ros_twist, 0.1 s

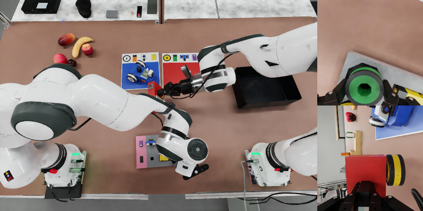R 311 18 165, -2 90 -43, 1 -43 -90, 19. L -3 -93 43, 0 1 -100, -40 92 1, 65. Camera -56 18 936, 36 1 -93, 0 -100 -2

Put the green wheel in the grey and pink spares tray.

right_twist: {linear: {x: 0.000, y: 0.000, z: 0.000}, angular: {x: 0.00, y: 0.00, z: 0.00}}
right_gripper: {position: 0.000}
left_twist: {linear: {x: 0.002, y: -0.001, z: 0.012}, angular: {x: 0.00, y: 0.00, z: 0.00}}
left_gripper: {position: 0.025}
